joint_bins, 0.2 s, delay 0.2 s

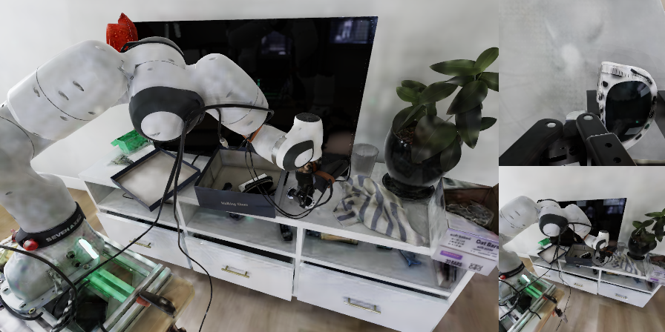R joints -60 63 25 -84 -33 146 -94, 551 -442 52, 7 -3 -100, -96 27 -7, 42. Camera -148 -642 714, 70 43 -57, 49 -87 -6

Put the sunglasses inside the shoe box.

128 128 128 129 128 128 128 5
